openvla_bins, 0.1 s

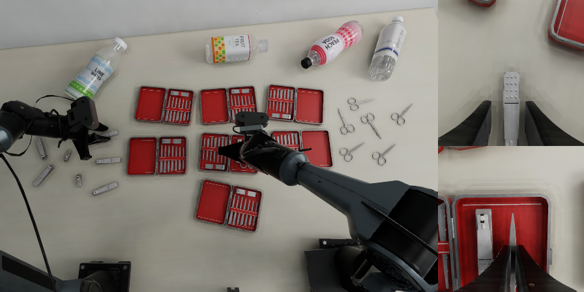R 81 17 693, 2 3 100, 100 7 -2, 5. L -334 -35 721, 44 10 89, 31 92 -26, 28. Camera 702, -1 -24 -97

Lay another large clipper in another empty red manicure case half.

128 128 128 128 128 128 0 128 128 128 128 128 128 71
